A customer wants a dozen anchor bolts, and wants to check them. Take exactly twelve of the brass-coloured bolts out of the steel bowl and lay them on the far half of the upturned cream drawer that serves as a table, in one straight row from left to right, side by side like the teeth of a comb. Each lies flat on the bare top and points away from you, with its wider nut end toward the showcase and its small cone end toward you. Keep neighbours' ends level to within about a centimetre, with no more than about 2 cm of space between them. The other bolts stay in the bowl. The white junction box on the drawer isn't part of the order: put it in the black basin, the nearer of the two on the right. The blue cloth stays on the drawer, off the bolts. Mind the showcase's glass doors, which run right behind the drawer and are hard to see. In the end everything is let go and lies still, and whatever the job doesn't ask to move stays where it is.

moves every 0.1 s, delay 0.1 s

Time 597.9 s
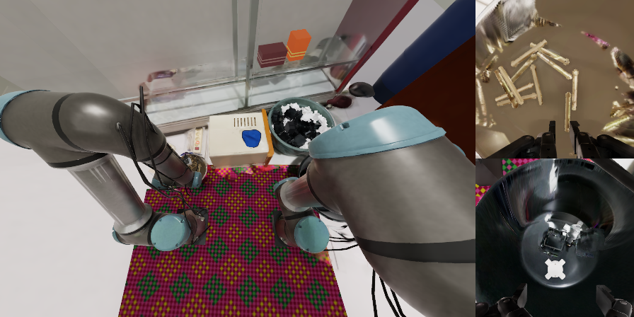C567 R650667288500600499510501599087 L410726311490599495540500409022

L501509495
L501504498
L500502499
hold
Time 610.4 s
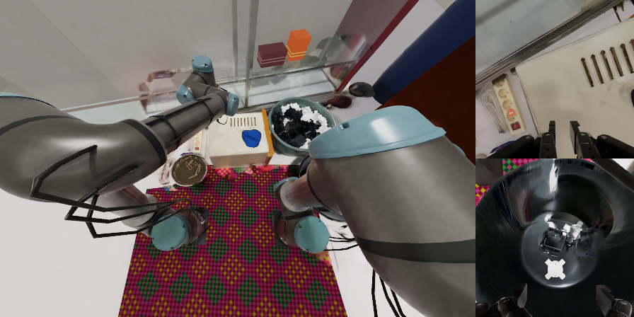C567 R650667288500600499510501599087 L468663377500600499594500467022

L413548452501516500500
L409550440501517500500
L408551427500518500500
L428540439500515500500
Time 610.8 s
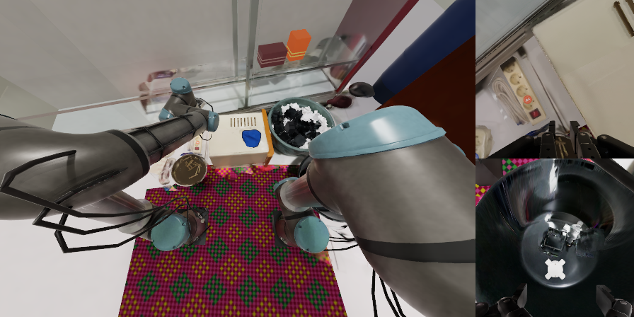C567 R650667288500600499510501599087 L444676364500600499589500454022

L424543426500516500500
L426543416500517500500
L426544404500519500500
L443534422500515500500
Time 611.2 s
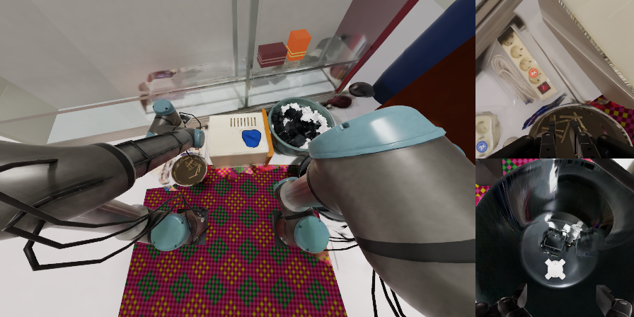C567 R650667288500600499510501599087 L425687347500600499581500442022

L450530421500515500500
L458526425500513500500
L465522431500512500500
L473517444500509500500
